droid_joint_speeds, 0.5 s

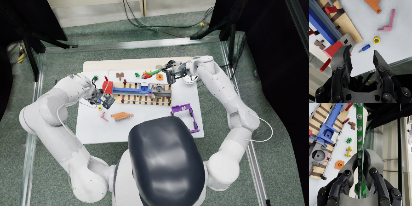R joints 158 48 -155 -77 -86 -52 -18, 553 -60 260, 25 86 -44, 72 14 68, 9. L joints -40 -63 85 -94 66 -23 30, 429 298 147, 4 -21 -98, -78 61 -16, 42. Camera 9 16 1235, 33 -2 -94, -5 -100 0

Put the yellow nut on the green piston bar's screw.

[0.00, 0.00, 0.00, 0.00, 0.00, 0.00, 0.00, 1.00, 0.30, -0.10, -0.03, 0.13, 0.19, 0.03, -0.17, 0.66]
